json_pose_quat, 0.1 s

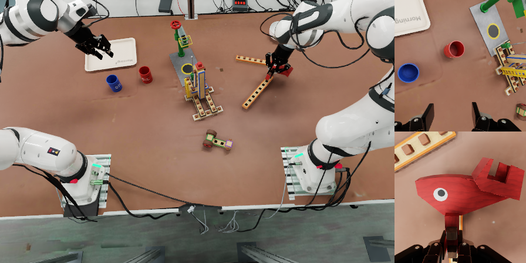R 447 -400 95, -18 20 -96, -69 -72 -2, 19. L 422 369 300, 1 -37 -93, -17 -92 36, 57. Camera -257 11 1030, 39 -1 -92, -5 -100 -1
{"right": {"position": [0.447, -0.400, 0.095], "rotation": [0.058, -0.920, 0.367, 0.122], "gripper": 0.019}, "left": {"position": [0.422, 0.369, 0.300], "rotation": [0.186, 0.979, -0.085, 0.020], "gripper": 0.057}}

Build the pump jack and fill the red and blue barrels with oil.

{"right": {"position": [0.455, -0.406, 0.085], "rotation": [0.045, -0.922, 0.364, 0.122], "gripper": 0.000}, "left": {"position": [0.423, 0.369, 0.300], "gripper": 0.058}}
